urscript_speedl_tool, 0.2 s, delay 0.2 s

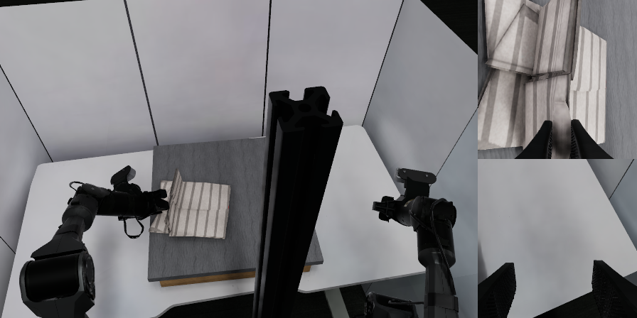R 378 784 525, 10 81 58, 98 3 -21, 56. L -200 854 584, 58 70 42, 77 -64 1, 12. Camera 1049, 0 75 66, 100 0 0

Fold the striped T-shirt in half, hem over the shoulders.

speedl(in_tool([0.000, 0.000, 0.000, 0.00, 0.00, 0.00]), a=5) # right
rq_move(106) # right
speedl(in_tool([0.001, -0.025, 0.009, -0.01, 0.00, -0.01]), a=5) # left
rq_move(255) # left
